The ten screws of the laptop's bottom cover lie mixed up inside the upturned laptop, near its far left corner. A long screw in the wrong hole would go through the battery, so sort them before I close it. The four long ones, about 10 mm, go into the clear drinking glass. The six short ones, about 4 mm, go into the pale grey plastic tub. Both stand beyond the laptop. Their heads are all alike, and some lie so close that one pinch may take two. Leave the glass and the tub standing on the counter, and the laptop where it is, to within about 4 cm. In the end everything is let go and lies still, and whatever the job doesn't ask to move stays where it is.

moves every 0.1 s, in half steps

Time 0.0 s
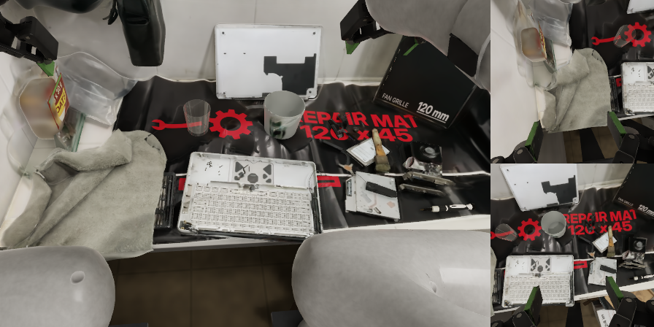C550 R560576371497587550600499507087e558536220 L424584357497590543600501507087e452534212

R483524501496500501460
R466548499492500499460
R453562501490502499460
R456556504492502499460
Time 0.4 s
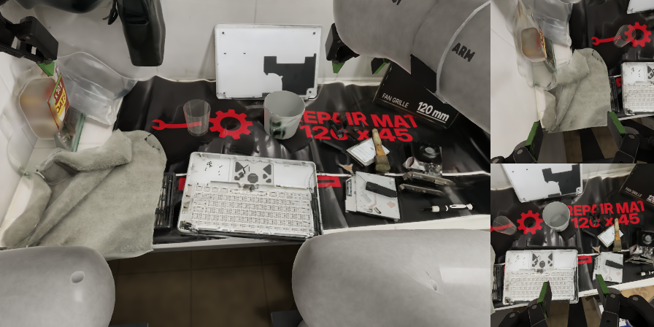C550 R554585371498590544600499507059e559534222 L424584357497590543600501507087e452534212

R459556503489502501460
R456556504489502501460
R456556504492502499469
R457556502492500499479
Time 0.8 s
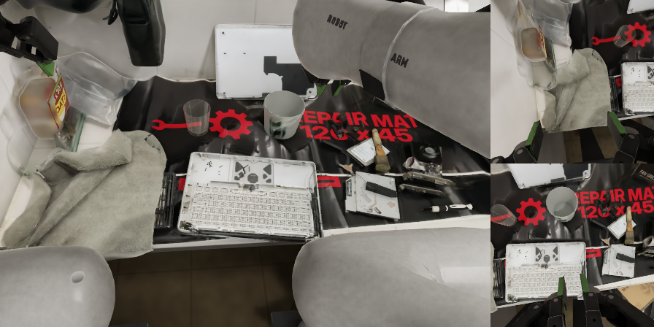C550 R545597371499593538600499506019e559528228 L424584357497590543600501507087e452534212

R458558500491500501489
R456556504489502501500
R456556504490502499500
R457556502492502499500
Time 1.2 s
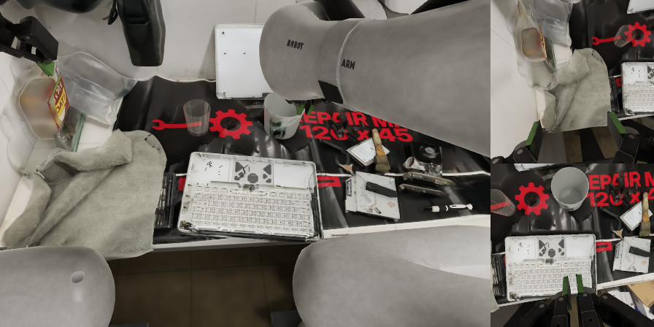C550 R537609371499595530600499505012e558522236 L424584357497590543600501507087e452534212

R457556502491502501500
R458558500491502501500
R456558504489500501500
R454556503491500501500
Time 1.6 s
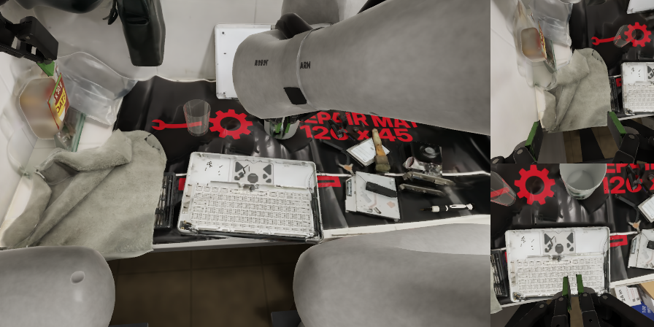C550 R529620371499597524600499505012e556516246 L424584357497590543600501507087e452534212

R454554503489502501500
R457556502490502499500
R456556504490502499500
R456556504491502501500
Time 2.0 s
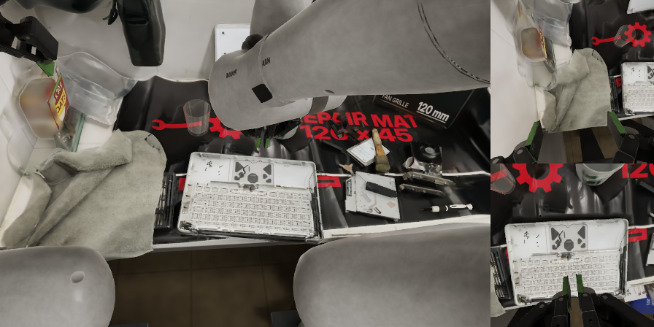C550 R520633371500599516600499504012e552510263 L424584357497590543600501507087e452534212

R455556502491502501500
R455556502491500501500
R454556503489500501500
R458556505489502501500
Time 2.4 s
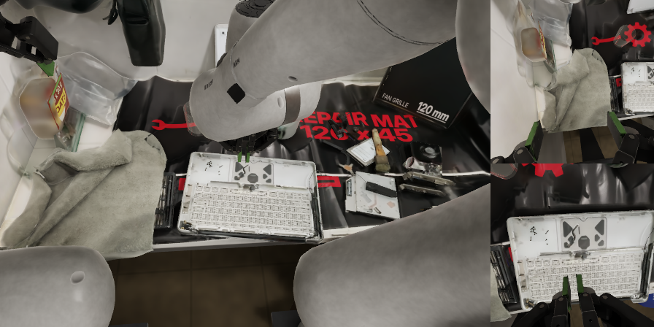C550 R511645370499600508600500504012e548508280 L424584357497590543600501507087e452534212

R458556505492502499500
R459558503492502499500
R476534502
R479528506496500501500
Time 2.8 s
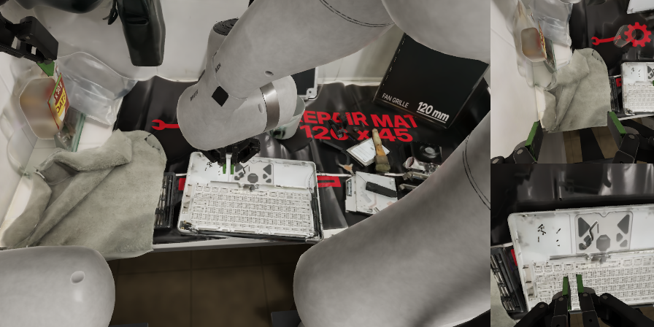C550 R504655370499600503600500503012e544510295 L424584357497590543600501507087e452534212

R480526504496500499500
R471538499494500500500
R481524506
R490514505
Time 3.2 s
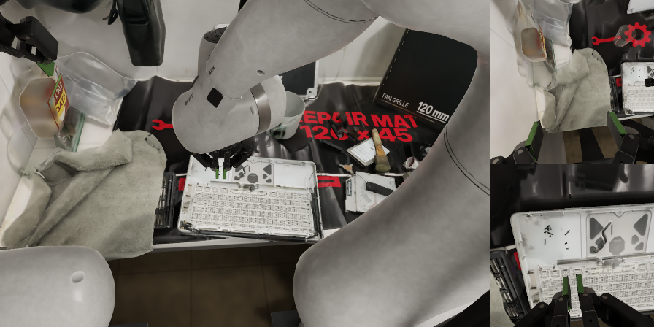C550 R500660371499600499600501503012e543512303 L424584357497590543600501507087e452534212

R489514501
R485520499
R487518502
R490512503
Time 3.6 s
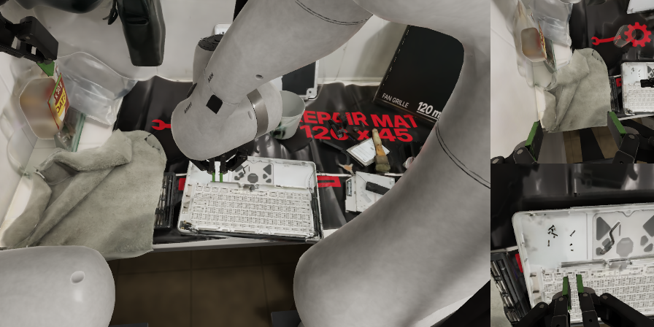C550 R498663370499600500600501503012e542513306 L424584357497590543600501507087e452534212

R491510501
R491514501
R490514503
R494508504
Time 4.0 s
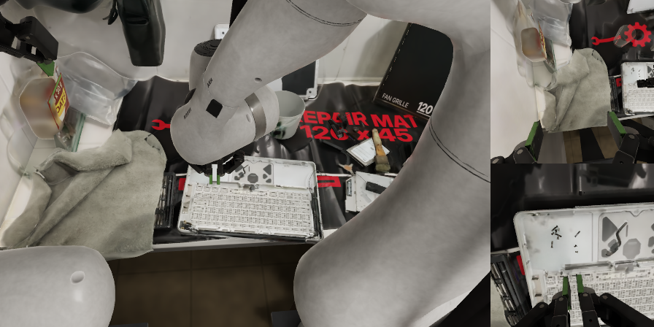C550 R496666370499600500600501503012e541514309 L424584357497590543600501507087e452534212

R497502503
hold
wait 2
R490500516492506499500
R482500528485510499500
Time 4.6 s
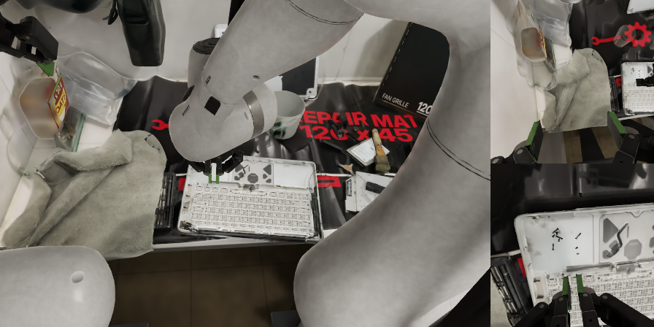C550 R495666372500600497600500500012e541514310 L424584357497590543600501507087e452534212

R476500534481508500500
R485502518489504501500
R490504509494504500500
R491506508494504500500
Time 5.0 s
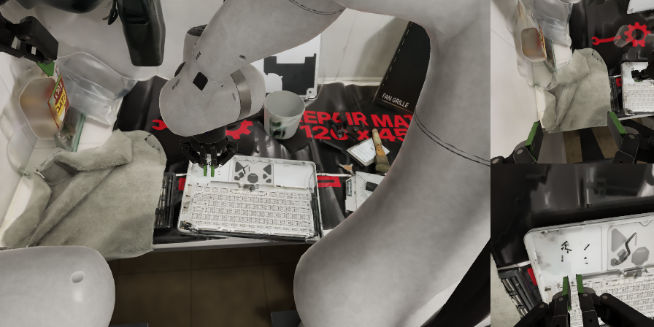C550 R492666376500599490600499496012e540517316 L424584357497590543600501507087e452534212

R487506513491504501500
R489506515491504501500
R492504512493504502500
R492504510493504502500
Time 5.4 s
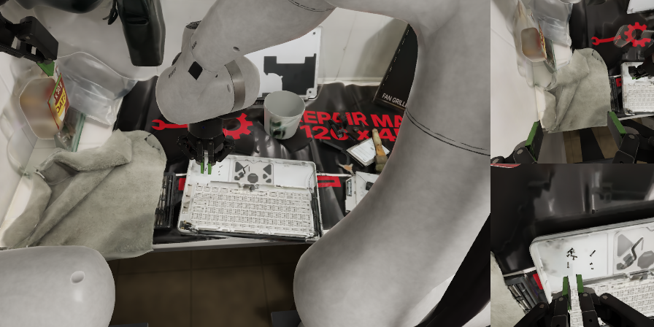C550 R491667379500599485600499493012e540519320 L424584357497590543600501507087e452534212

R490506511493504502500
R493504508
R495502502
hold
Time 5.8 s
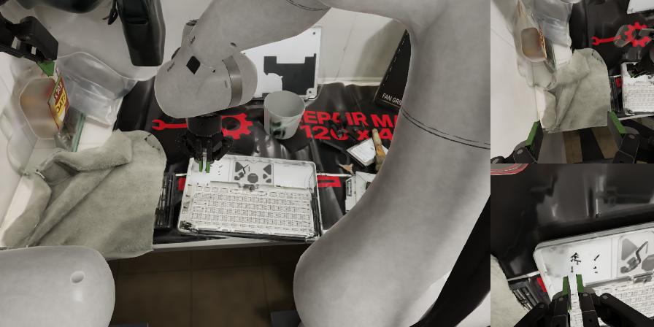C550 R490668380499598482600500491012e539521323 L424584357497590543600501507087e452534212

hold
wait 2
R499506502
R501512504
R500516506
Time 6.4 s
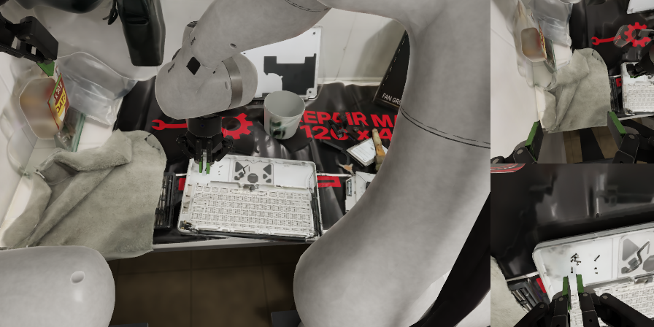C550 R490669380498598482600500491012e539521323 L424584357497590543600501507087e452534212

R500514506
R501510504
R501508503
R499510502
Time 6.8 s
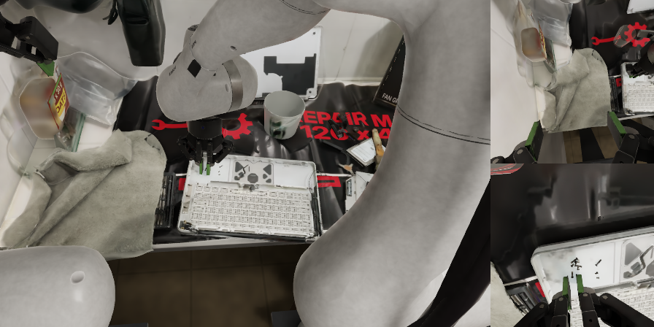C550 R490670380498598482600500491012e539522325 L424584357497590543600501507087e452534212

R499508502
R499504502
R499504502
R499504502
R499504502
R499504502
R499504502
R499504502
R499504502500500500487
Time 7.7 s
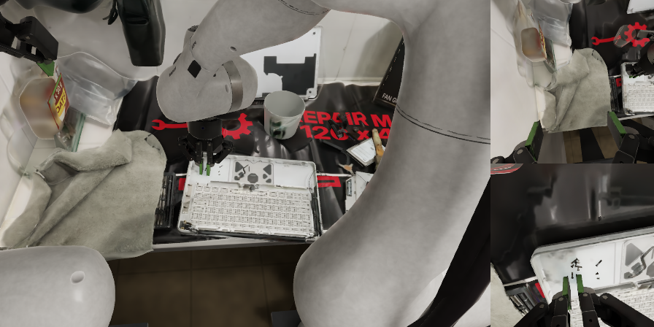C550 R490671380498598482600500492011e539522325 L424584357497590543600501507087e452534212

R499502502500500500487
R499502502500500500489
hold
R501476503
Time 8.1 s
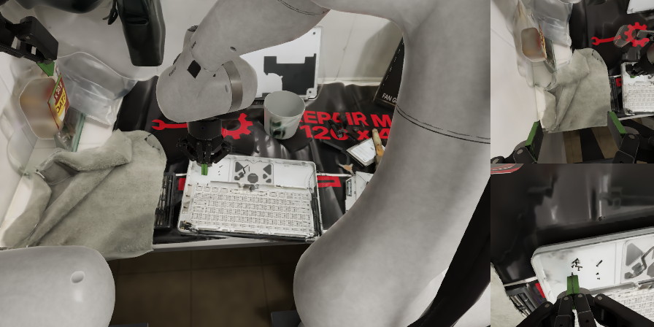C550 R490670381498598482600500492002e539522324 L424584357497590543600501507087e452534212

R501450503
R501454498
R500480494
R500508494
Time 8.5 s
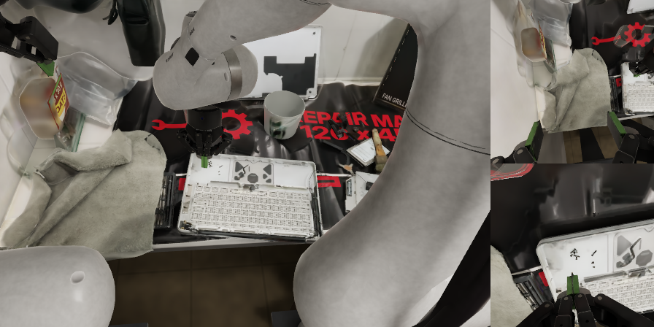C550 R490665381499598482600500492002e540519320 L424584357497590543600501507087e452534212

R500504500
R500494500
R501494498
hold
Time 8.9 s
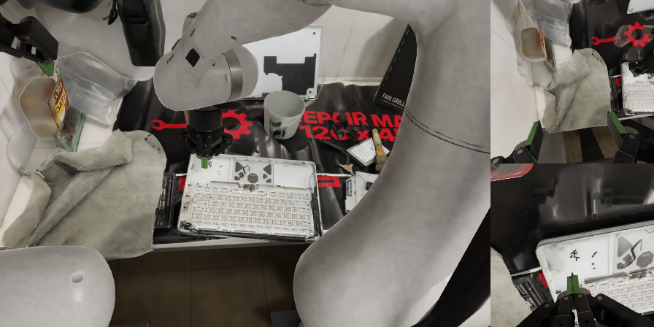C550 R490665381499598482600500492002e540519321 L424584357497590543600501507087e452534212

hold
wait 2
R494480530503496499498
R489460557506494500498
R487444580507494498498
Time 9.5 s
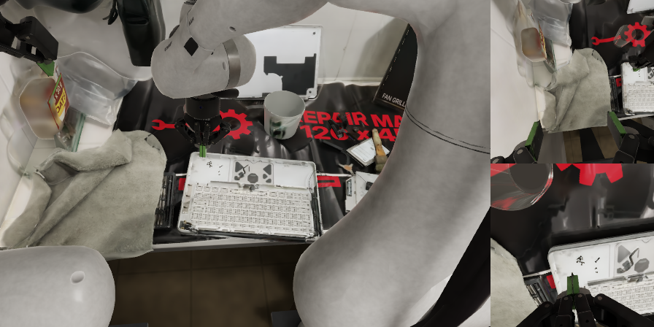C550 R488659388498599485600501494002e540520321 L424584357497590543600501507087e452534212

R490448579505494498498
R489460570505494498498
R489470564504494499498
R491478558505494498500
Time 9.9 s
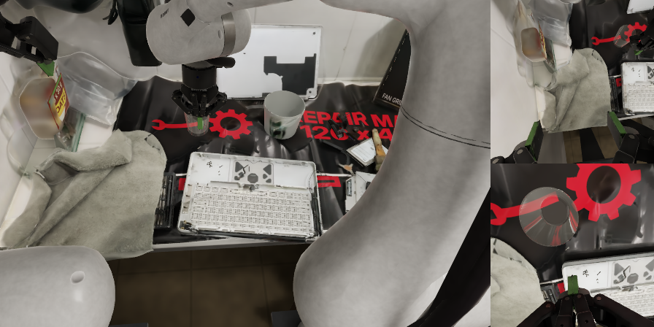C550 R486650402499599489600501499000e540521324 L424584357497590543600501507087e452534212

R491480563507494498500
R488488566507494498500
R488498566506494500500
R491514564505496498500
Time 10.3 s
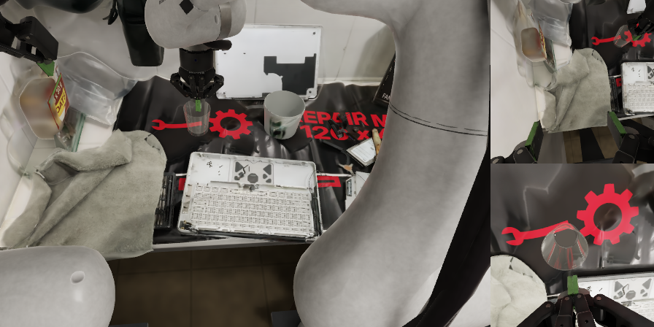C550 R483648415499600494600501503000e538525329 L424584357497590543600501507087e452534212

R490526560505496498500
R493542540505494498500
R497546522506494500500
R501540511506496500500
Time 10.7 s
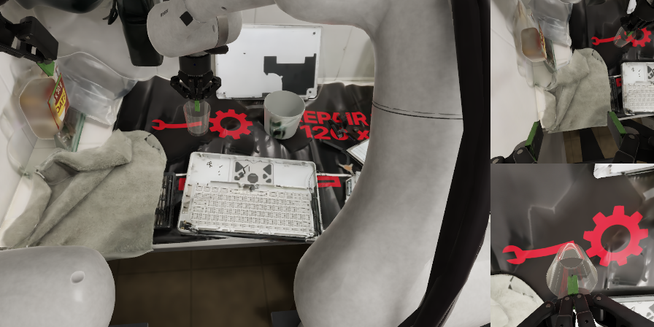C550 R482656422500600497600501506000e537531335 L424584357497590543600501507087e452534212

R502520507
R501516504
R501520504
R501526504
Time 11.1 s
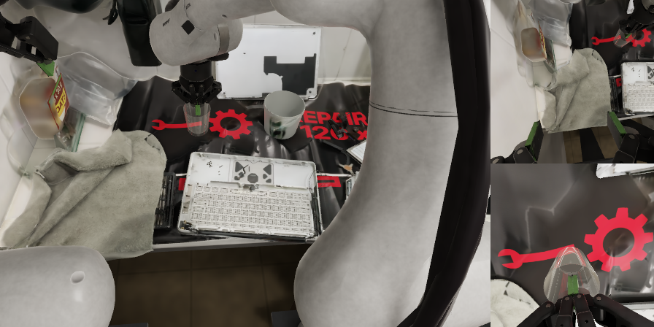C550 R482660422499600498600501507000e536532337 L424584357497590543600501507087e452534212

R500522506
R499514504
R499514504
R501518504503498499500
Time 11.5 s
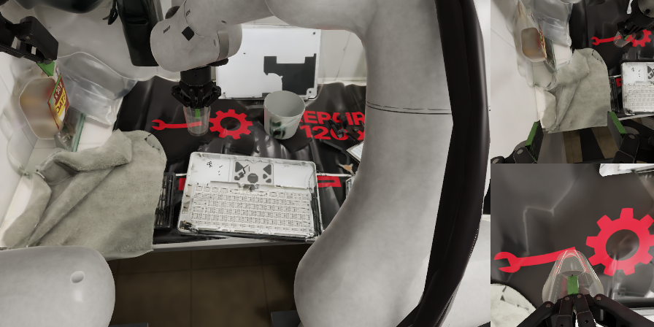C550 R482663422499600498600501507000e536534338 L424584357497590543600501507087e452534212

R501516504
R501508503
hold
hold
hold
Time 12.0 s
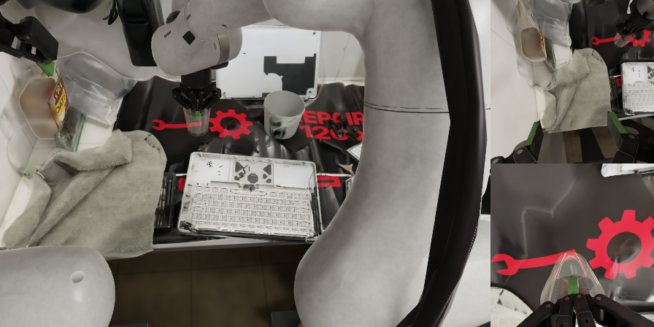C550 R482664423500600499600501508000e535534338 L424584357497590543600501507087e452534212

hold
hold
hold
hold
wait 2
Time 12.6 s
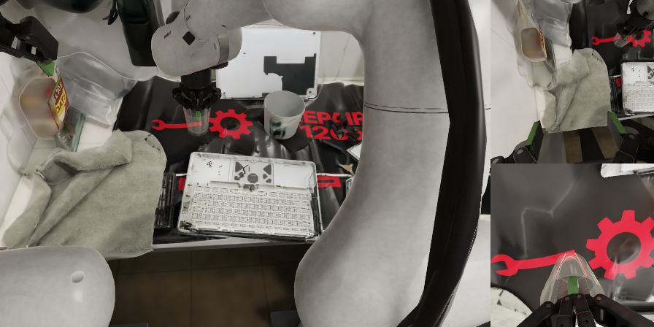C550 R482664423500600499600500508000e535534338 L424584357497590543600501507087e452534212

R500462500502502501515
R500422500503504499515
R504416476509518499513
R506444451513530500500
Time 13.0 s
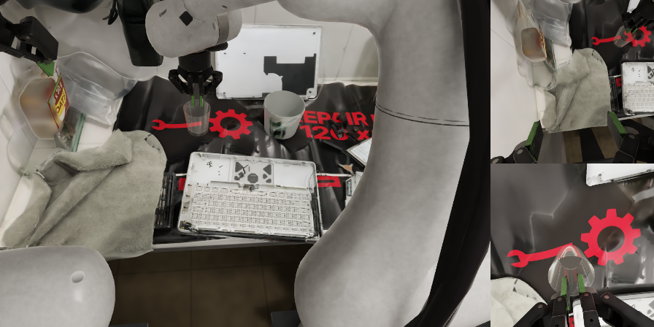C550 R482651421501600504600500498015e536527331 L424584357497590543600501507087e452534212

R507490435517534499500
R511502438518534498500
R509506442516534497500
R511512443516532497500
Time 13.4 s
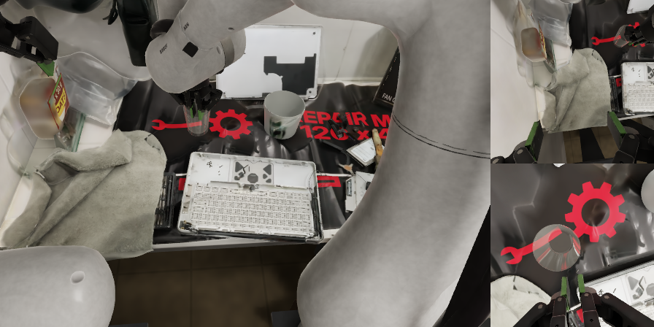C550 R484651409504599515596500473015e535520320 L424584357497590543600501507087e452534212

R511534462517532493500
R508550477517534493500
R502558494515532493500
R501548503513526494500
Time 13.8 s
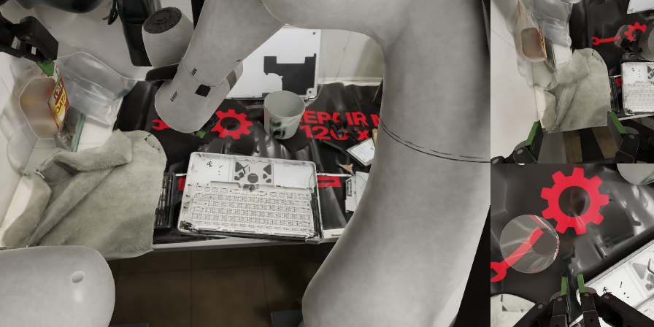C550 R485661404513596523587500451015e531521320 L424584357497590543600501507087e452534212

R501534504511520493500
R501518503505510498500
R502516501503504499500
R503514503
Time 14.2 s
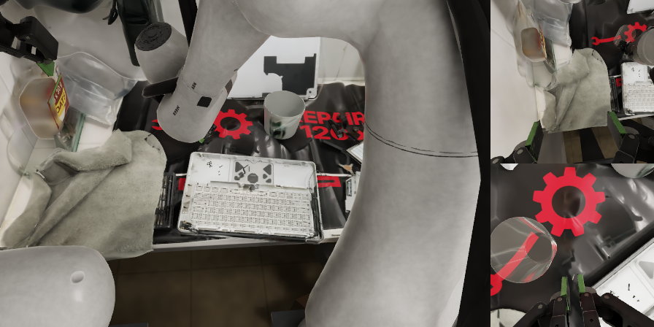C550 R485665404517595526584500445015e527524321 L424584357497590543600501507087e452534212

R500520500
R498520499501502498500
R501514503
R502514501
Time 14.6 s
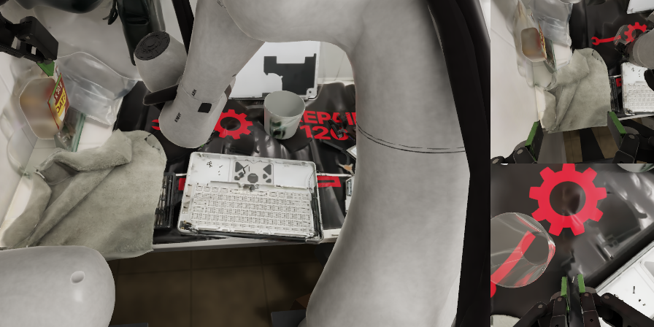C550 R485668404518595526583500444015e525526323 L424584357497590543600501507087e452534212

R502514501500502500500
R500512500
R500506500
hold
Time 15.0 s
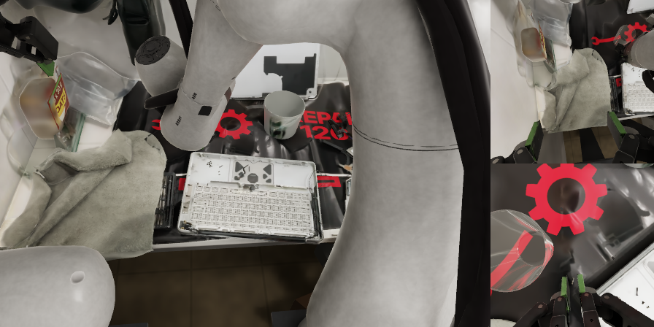C550 R485670404518595526583500444015e524527324 L424584357497590543600501507087e452534212

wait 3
R502506501500510500500
R504512501500518500500
R501516503501520498500
R499514504500510500500
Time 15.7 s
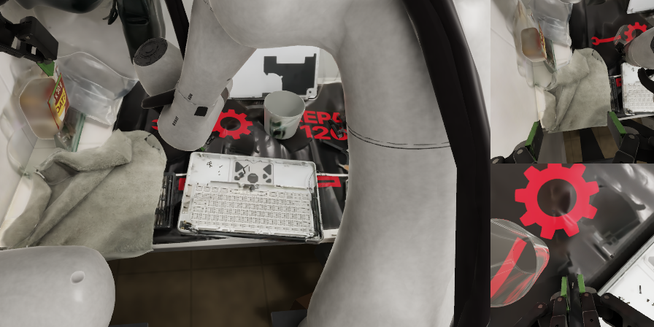C550 R486672405521595525576500435015e523528325 L424584357497590543600501507087e452534212

R499512502
R502510501
R501510498
R498506499
